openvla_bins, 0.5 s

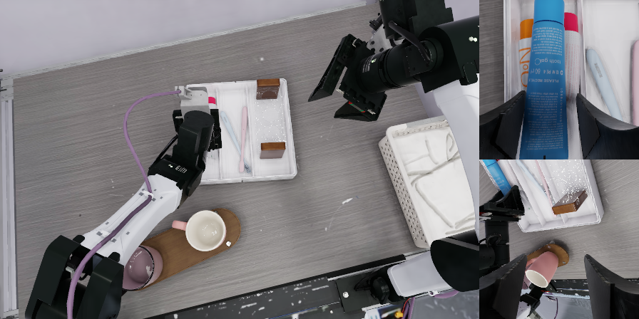R 161 -104 563, -32 -4 95, 85 43 30, 57. L -94 -82 783, 0 -64 77, 100 -3 -3, 51. Camera 774, -2 -28 -96

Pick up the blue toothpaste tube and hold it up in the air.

128 128 128 128 128 128 163 128 126 121 127 127 128 0
